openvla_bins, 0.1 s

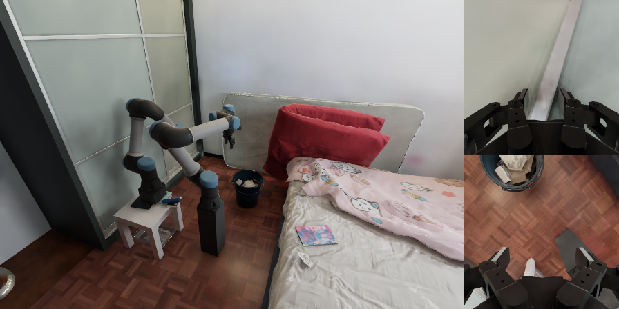R -25 -66 1603, -1 88 47, 44 43 -79, 85. L -675 -157 2108, -72 29 63, -26 73 -63, 40. Camera 1485, 0 -87 -49

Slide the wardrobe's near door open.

128 128 128 128 128 128 255 128 127 129 128 128 128 119
